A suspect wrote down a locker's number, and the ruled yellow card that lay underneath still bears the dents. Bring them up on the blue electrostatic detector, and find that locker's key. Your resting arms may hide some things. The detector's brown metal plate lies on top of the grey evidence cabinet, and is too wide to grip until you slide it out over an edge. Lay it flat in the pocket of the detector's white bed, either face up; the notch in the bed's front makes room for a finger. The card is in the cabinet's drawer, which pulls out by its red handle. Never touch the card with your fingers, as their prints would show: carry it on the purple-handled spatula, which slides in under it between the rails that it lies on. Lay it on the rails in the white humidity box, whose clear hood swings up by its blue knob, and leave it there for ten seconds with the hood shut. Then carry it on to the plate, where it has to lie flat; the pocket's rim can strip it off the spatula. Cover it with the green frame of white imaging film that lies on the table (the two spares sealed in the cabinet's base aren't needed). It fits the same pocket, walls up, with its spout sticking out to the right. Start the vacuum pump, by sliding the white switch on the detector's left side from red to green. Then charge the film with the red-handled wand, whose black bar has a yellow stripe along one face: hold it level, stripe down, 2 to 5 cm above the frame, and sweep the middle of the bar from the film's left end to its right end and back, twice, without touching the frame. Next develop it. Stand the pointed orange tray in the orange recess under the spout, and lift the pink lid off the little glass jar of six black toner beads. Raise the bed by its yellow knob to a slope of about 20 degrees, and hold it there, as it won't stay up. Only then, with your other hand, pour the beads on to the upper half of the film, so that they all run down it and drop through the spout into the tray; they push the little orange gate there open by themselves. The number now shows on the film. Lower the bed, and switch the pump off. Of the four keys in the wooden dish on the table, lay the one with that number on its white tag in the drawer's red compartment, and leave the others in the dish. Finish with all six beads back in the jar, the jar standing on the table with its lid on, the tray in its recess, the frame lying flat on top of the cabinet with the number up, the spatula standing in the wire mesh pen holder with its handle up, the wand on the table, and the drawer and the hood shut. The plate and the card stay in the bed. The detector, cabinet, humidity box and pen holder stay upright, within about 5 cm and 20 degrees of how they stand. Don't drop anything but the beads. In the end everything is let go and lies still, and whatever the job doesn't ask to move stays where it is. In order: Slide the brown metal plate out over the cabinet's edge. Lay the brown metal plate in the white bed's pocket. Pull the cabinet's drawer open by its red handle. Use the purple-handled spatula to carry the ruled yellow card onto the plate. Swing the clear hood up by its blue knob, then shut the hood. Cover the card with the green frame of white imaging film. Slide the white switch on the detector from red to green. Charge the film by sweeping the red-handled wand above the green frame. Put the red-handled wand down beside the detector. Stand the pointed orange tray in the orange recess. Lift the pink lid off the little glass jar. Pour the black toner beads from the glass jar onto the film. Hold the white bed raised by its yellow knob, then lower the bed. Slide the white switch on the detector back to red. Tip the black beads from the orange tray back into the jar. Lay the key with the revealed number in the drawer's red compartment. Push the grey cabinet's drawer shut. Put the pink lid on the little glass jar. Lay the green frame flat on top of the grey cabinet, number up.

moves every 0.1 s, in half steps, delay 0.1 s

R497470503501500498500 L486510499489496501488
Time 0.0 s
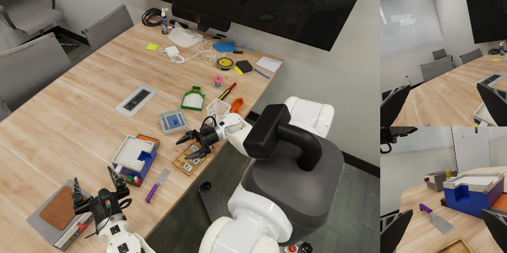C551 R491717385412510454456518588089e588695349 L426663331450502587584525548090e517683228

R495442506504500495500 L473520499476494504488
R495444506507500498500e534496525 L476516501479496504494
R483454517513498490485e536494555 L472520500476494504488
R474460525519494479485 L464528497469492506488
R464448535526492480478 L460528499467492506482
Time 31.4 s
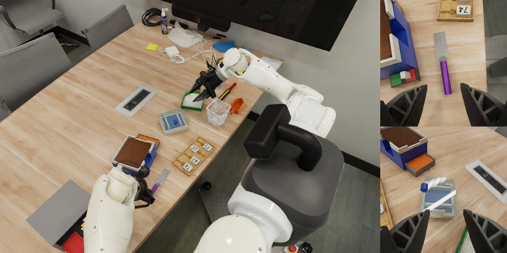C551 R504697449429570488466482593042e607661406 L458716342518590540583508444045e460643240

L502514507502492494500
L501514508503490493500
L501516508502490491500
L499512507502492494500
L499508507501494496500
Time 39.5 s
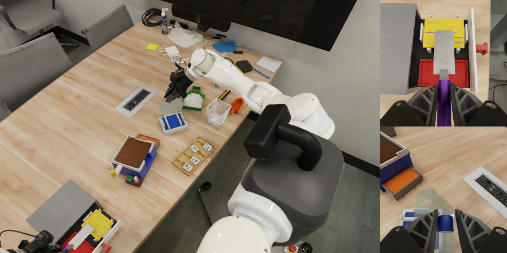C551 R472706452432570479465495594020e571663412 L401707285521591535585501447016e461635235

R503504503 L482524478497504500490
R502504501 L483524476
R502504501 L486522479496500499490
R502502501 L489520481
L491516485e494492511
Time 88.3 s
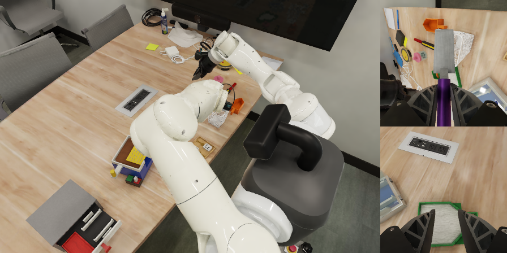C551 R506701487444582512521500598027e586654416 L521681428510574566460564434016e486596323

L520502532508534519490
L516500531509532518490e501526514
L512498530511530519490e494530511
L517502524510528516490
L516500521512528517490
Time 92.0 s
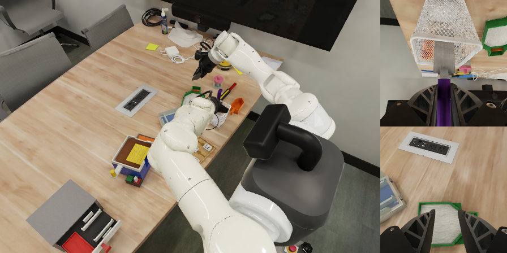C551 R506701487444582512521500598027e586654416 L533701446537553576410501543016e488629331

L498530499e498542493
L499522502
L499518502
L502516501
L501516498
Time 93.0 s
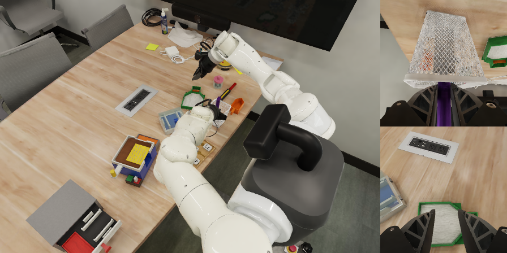C551 R506701487444582512521500598027e586654416 L533712446537554576410501543016e489642330

hold
L503500500502500501515
L503500500502500501515
L501500498500502500512
hold
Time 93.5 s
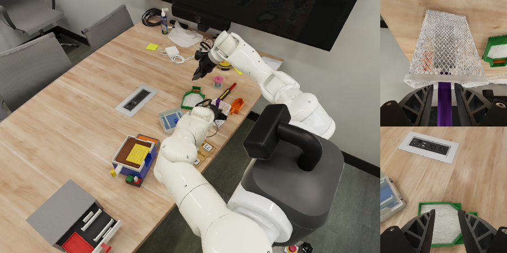C551 R506701487444582512521500598027e586654416 L534712446537553576410501544029e489642330

L496502502
hold
hold
hold
hold
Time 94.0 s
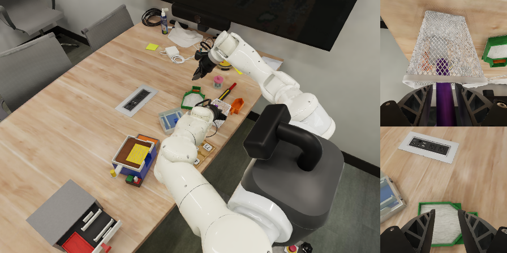C551 R506701487444582512521500598027e586654416 L533712446537553576410500544029e489642330

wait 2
Re514474508
Re525448517
R506502502e525436520
R507506503e521430519
R519500518504504495500e517420517
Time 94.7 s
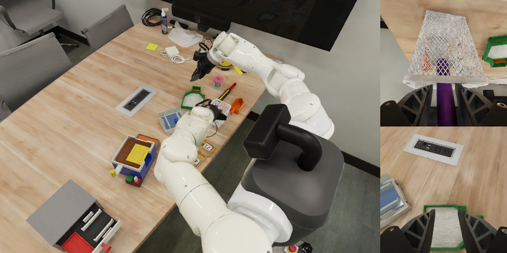C551 R503702484442581508518503598027e589646419 L533712446537553576410500544029e490642330

R526488534508508496500e516408518
R525482539507510501500e512396517
R531484541507512501500e511398514
R539486544507514501500e514410511
R545486549506516502500e518422507
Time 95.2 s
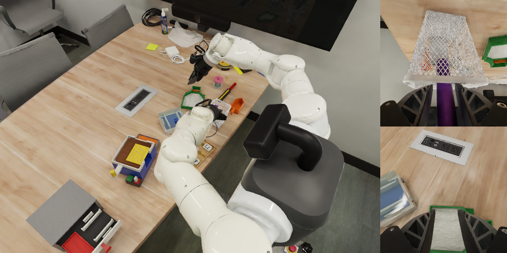C551 R500703481444583505513502599027e588638421 L533712446537553576410500544029e490642330

R550488553506518502500e519434505
R553490553506520502500e522446502
R553490553506520502500
R549490550505520504500
R540490545503518505500e520476498
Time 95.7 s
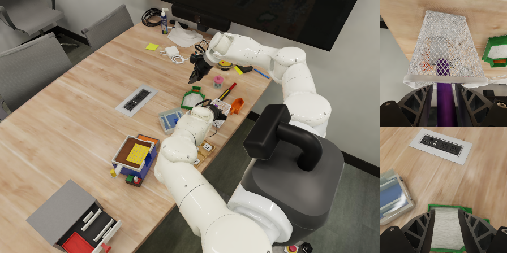C551 R501702482445583506513501599027e588632422 L533712446537553576410500544029e490642330

R536490542505516504500e518476499
R539490544505518504500
R537490543503518505500
R539492541503518503500
R525494526502512501500
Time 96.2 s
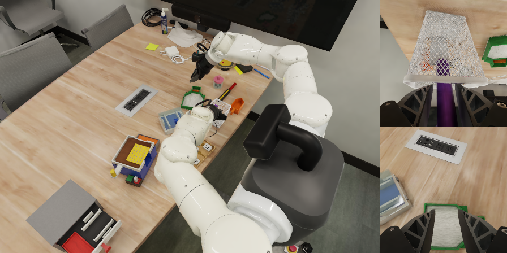C551 R503701485444582509517500599027e589630422 L533712446537553576410500544029e490642330

R516500513500506503500
R509502508
R506502505
R503498503
hold
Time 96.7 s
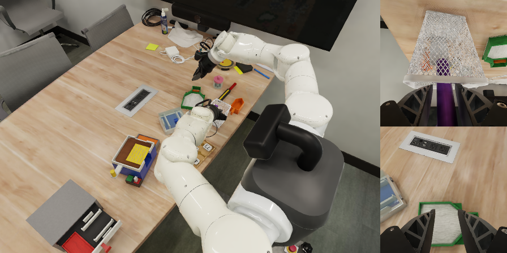C551 R506701487444582512520500598027e591629422 L533712446537553576410500544029e489642329

hold
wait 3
R501522480499500494500 L489484476
R501546460498500490500 L478468454
R501550454498498490500 L477464456
R504548457498498490500 L479470462495494491500
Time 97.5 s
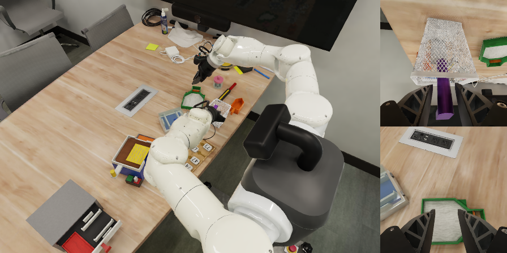C551 R506706483447584512520499598027e592630422 L530709440537554576410500544029e482638326

R505552453496498489500 L474476466490488484500e452498461
R504548457496498489500 L473480473492488488500e459504465
R502548456498498490500 L475480474493486484500
R501552452498498490500 L473482470489486478500
R502550453498498490500 L470486476489486481500
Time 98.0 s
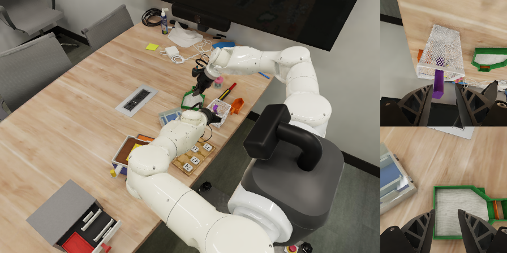C551 R507718473454588510520499598027e593631421 L523705432536555575407514534029e472636318

R500526474 L467482474488484480500
R500508490 L462478467486482476500
L454476465485478475500
L456476465485478475500
L458474463485480475500
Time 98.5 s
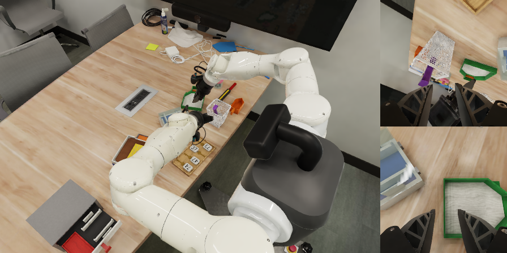C551 R507722468457590509519499598027e592633421 L513701424535558574408537514029e464636307

L455474464485478475500
L454474465486478473500
L455476464486478473500
L455478464486478476500
L458476463486478476500
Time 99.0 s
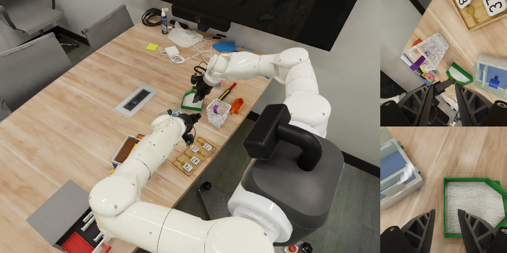C551 R507722468457590509519499598027e592633421 L501696414534560572419558489029e457636295

L458476463485478475500e485508449
L455476464486476476500e487508449
L456476465487476474500
L458476463486476476500
L455476464486476476500
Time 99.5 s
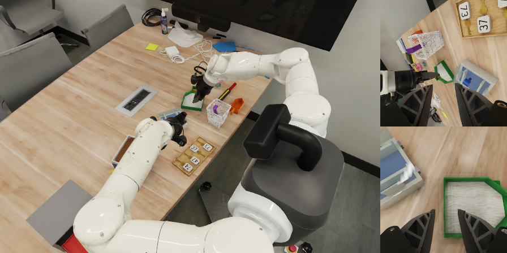C551 R507722468457590509519499598027e592633421 L490692405533563571439571464030e453636283

L455474464486478476500
L452476464486476476500
L454474465486476476500
L455476464486476476500
L454474465486476479500
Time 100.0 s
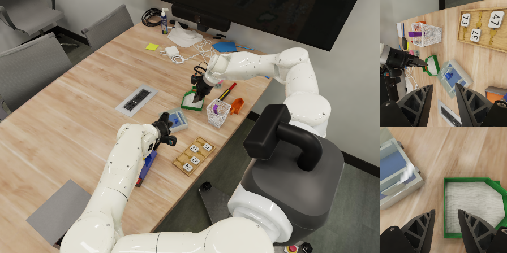C551 R507722468457590509519499598027e592633421 L479687395532565568467575443029e452634272

L454476465486476479500e500502462
L454474465488474477500e500504462
L455476464488474477500
L455476464488474477500
L454474465488474477500
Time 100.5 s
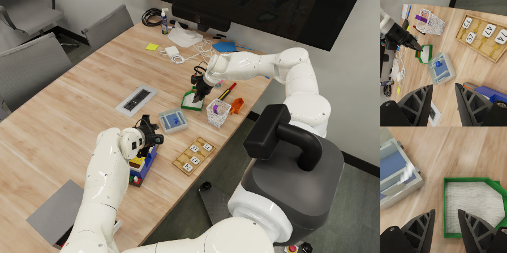C551 R507722468457590509519499598027e592633421 L467683385531568567498570429029e452633263

L452476464486474479500
L452476464488474480500
L452474464488474480500
L449476464486474479500
L449474464488474477500
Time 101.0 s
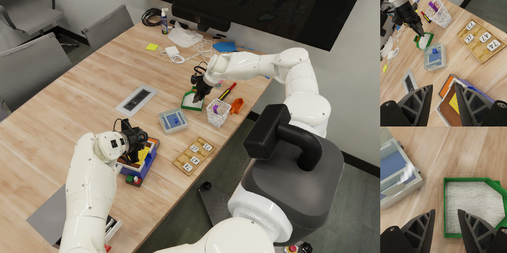C551 R507722468457590509519499598027e592633421 L456678376530571564529558424029e452631256

L449474464488472477500e504502480
L451474465488472480500e505504481
L454476465489472478500
L453478462489472478500
L451476463488472480500
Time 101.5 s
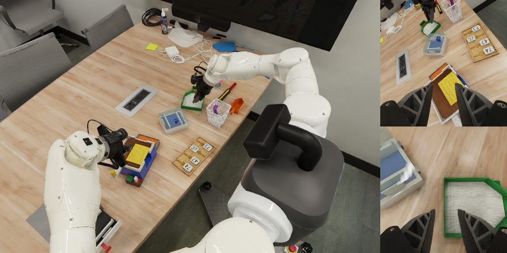C551 R507722468457590509519499598027e592633421 L444673366528573563558539428029e453630252

L452474464488472480500
L457476468489474481500
L463478473491478485500
L469480478494484488500
L483486489498492493500
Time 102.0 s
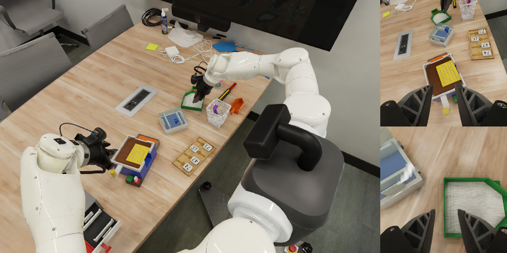C551 R507722468457590509519499598027e592633421 L434669357527575561578520440030e454628249

L485490490497492495500
L486488489497490495500
L485488490498492493500
L489490491498494493500
L489492494498494496500
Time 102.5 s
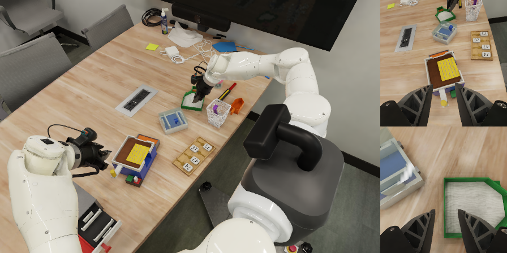C551 R507722468457590509519499598027e592633421 L430668354527575560583514446030e454627249

L494492495498494496500
L494492495498496496500
L492492494500496497500
L492494494500496497500
L495494496
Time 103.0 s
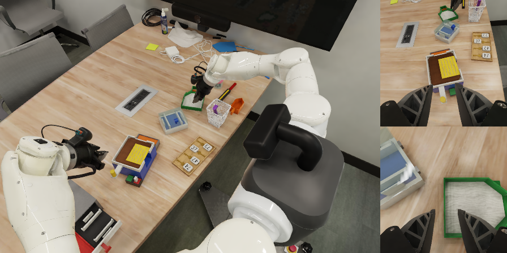C551 R507722468457590509519499598027e592633421 L428667353526576560586510450030e454626249

L498494499
L502496501
L502496501
L502496501
hold
hold
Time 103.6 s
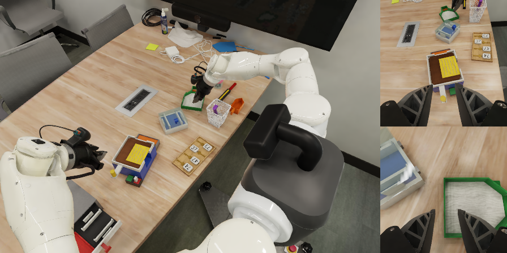C551 R507722468457590509519499598027e592633421 L427666353526576560586510450030e454626249

L492496494498496496500
L486494489495492493500
L484494487495490493500
L489496491497492495500
L491496492498494496500
L491496492497494497500
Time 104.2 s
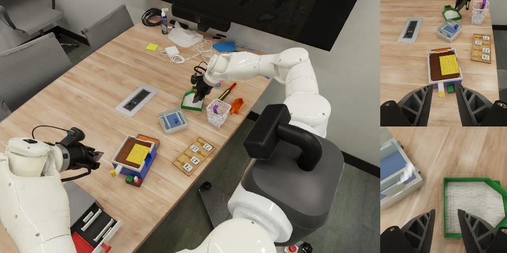C551 R507722468457590509519499598027e592633421 L425665350526576559589504455030e454625249

L491496492497494497500
L491498492498496496500
L491500492498496496500
L493500497
Le500488500
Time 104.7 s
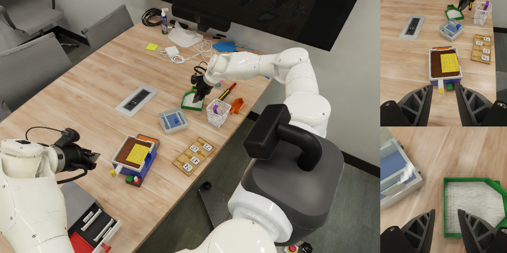C551 R507722468457590509519499598027e592633421 L423664349526576559591500459030e454624249

Le501488498
hold
hold
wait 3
R487526503
R475552506
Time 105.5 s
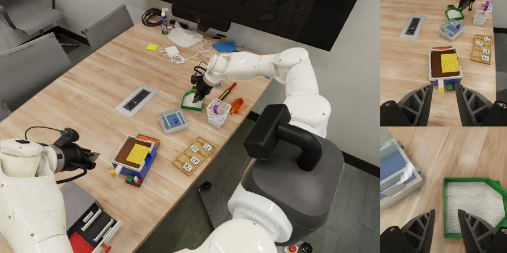C551 R506723468457590509519499598027e591633421 L423664349526576559591500459030e454623249

R475562503
R482554506
R491532505
R492526504
R489526504
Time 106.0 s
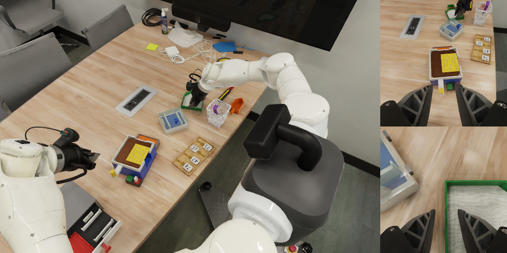C551 R501734469457590509519499598027e583638422 L422664349526576559591500459030e454623249

R490526500
R496514502498500499473
R500504503498500499473
R500500503500500500486
hold
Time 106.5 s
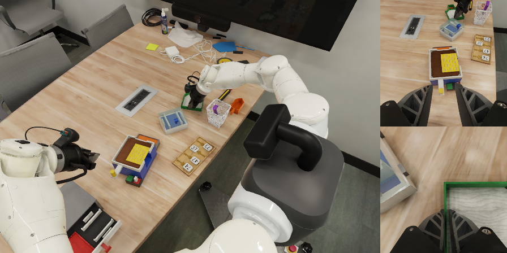C551 R499738469457590508519500598002e579640422 L422664349526576559591500459030e454623249

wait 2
R502480501
R502460501
R497468503
R496488502
hold
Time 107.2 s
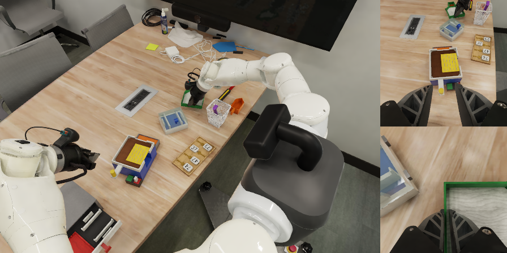C551 R500733470457590508519500598003e582638422 L422664349526576559591500459030e454623249

hold
R485460480
R473422460500504500498
R456400452501504506498
R458406450
R456424444500502503498
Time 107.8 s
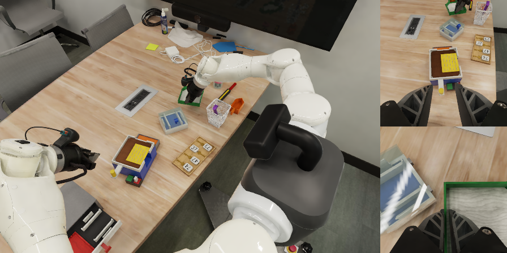C551 R495720462458590509522500598003e586634422 L422664349526576559591500459030e454623249

R451438437
R452462433
R453478437499500502498
R460488442
R461494443500500500498e473490504
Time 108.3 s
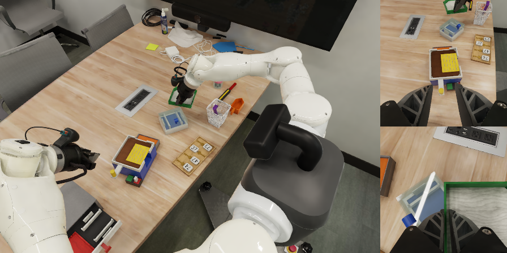C551 R484709447457590510524500597003e584632423 L422664349526576559591500459030e454623249

R459498439e469488503
R458498438500500500498
R457498439
R456498436500500500498
R456498436
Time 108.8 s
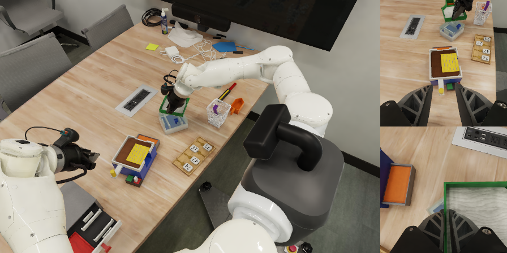C551 R474708433458590511525500597003e576632423 L422664349526576559591500459030e454623249

R456498436499500502498e456490498
R458500438e454486496
R461498440503502500498
R458498438
R458498435
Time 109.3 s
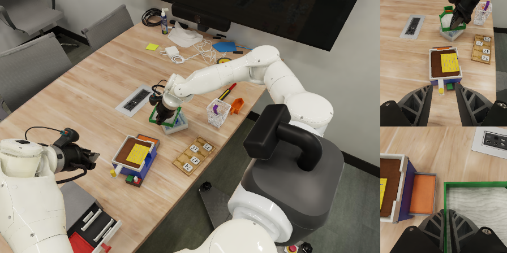C551 R463708417458590512527499596003e565631422 L422664349526576559591500459030e454623249

R458500438
R458500440499502502498
R458500440
R458500440
R458500440500502500498e443498475
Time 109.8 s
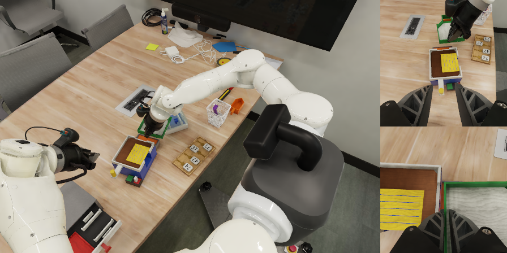C551 R453708401457590512527500596003e552633418 L422664349526576559591500459030e454623249

R458500440e443498472
R458498443
R458498443500502500498
R458498440500504500498
R463500444
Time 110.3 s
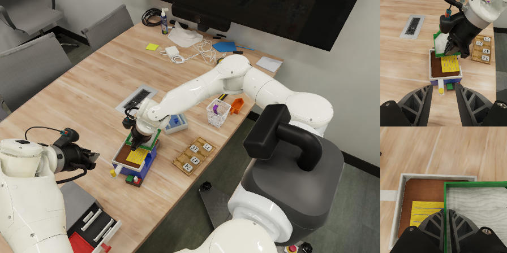C551 R442708386458590513529500596003e538633411 L422664349526576559591500459030e454623249

R475500464
R480500474500504500498
R480500474
R480500468
R484500479
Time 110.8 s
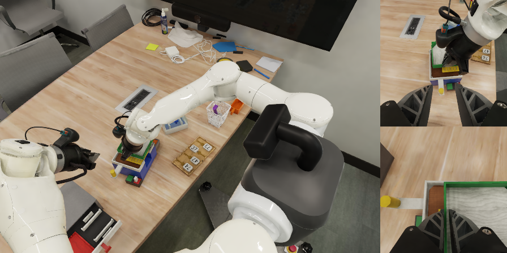C551 R436708377458590514531499595003e530635404 L422664349526576559591500459030e454623249

R488500483499504502498
R490500487
R492502488
R492500491
R495500491
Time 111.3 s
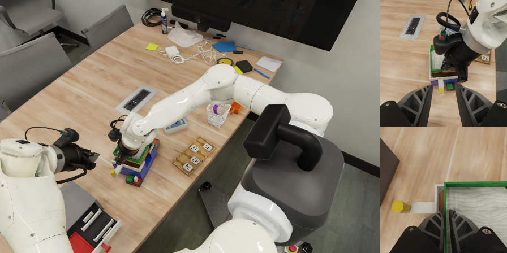C551 R433708373458589514532500595003e527635401 L422664349526576559591500459030e454623249

R495500491
R495500491
R495500493
hold
hold
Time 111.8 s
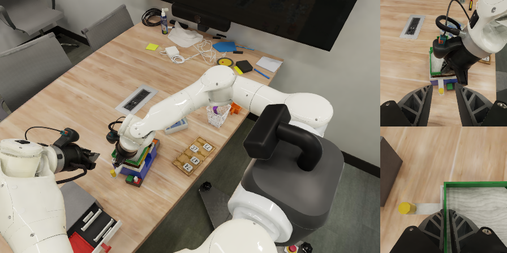C551 R432708371458589514532500595003e525636399 L422664349526576559591500459030e454623249

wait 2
R499510502
R499518502
R500522500
R498518499
R498514499
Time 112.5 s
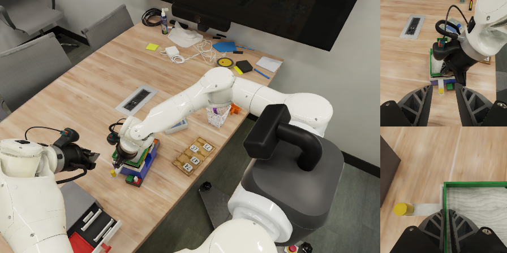C551 R432711371458589515533500595003e525637399 L422664349526576559591500459030e454623249

R500512500
R500512500
R500512500
R500512500
R500508500
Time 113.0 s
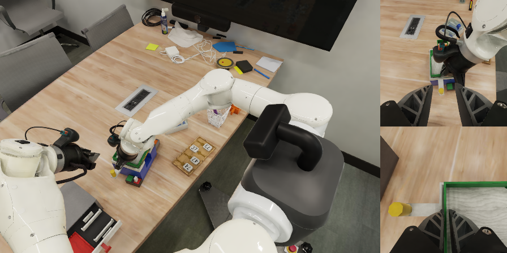C551 R431714371458589515533500595003e525638398 L422664349526576559591500459030e454623249

R500504500
hold
R498502499500500500524
R500500500500500500524
R501500498500500500517
